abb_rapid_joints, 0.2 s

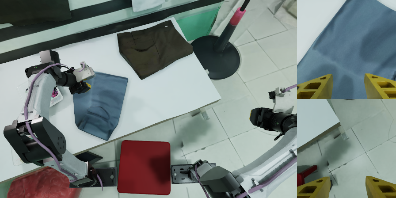R joints -58 79 89 -82 -20 -44, 193 -432 258, 45 -7 -89, -18 -98 -1, 41. L joints 13 109 92 -59 26 76, 418 253 130, 31 -38 -87, -89 -43 -13, 37. Camera 55 -36 832, 36 0 -93, -4 -100 -1
T_ROB_R: MoveAbsJ [-58.1,79.2,89.4,-81.6,-20.2,-44.2], vmax, fine, tool0;
T_ROB_R: g_MoveTo 40.9;
T_ROB_L: MoveAbsJ [13.0,109.2,91.7,-58.5,25.9,75.9], vmax, fine, tool0;
T_ROB_L: g_MoveTo 36.7;

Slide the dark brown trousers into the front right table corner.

T_ROB_R: g_MoveTo 39.8;
T_ROB_L: MoveAbsJ [2.0,113.0,93.9,-55.2,22.3,60.5], vmax, fine, tool0;
T_ROB_L: g_MoveTo 37.7;
